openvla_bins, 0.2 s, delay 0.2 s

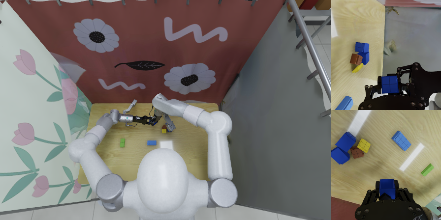R -72 85 1214, -21 52 83, -69 53 -50, 31. L -89 75 1230, 97 12 21, 24 -49 -84, 32. Camera 1288, -1 -41 -91

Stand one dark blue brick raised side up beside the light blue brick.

129 128 129 128 128 128 154 128 128 128 128 128 128 65
